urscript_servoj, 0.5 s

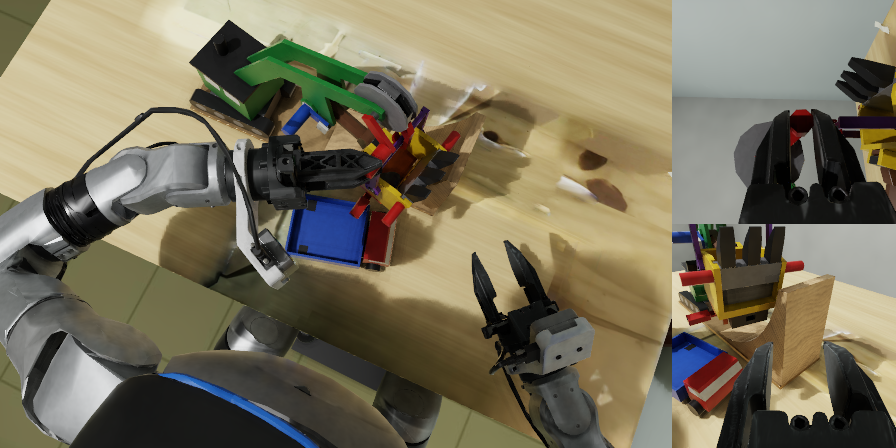R joints -26 -71 87 -1 55 -60 -1, 259 -124 142, 70 71 -2, 71 -70 3, 34. L joints -15 65 -21 -27 22 -24 -6, 260 33 243, 47 -88 5, -2 -6 -100, 14. Camera 107 -5 712, 19 9 -98, 43 -90 0
servoj([-0.4624, -1.2328, 1.5233, -0.0153, 0.9557, -1.0445, -0.0130]) # right
rq_move(152) # right
servoj([-0.2597, 1.1299, -0.3667, -0.4799, 0.3826, -0.4128, -0.1019]) # left
rq_move(213) # left

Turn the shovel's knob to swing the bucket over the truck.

rq_move(153) # right
servoj([-0.1181, 1.3150, -0.2377, -0.3427, 0.2955, -0.8494, 0.0492]) # left
rq_move(255) # left
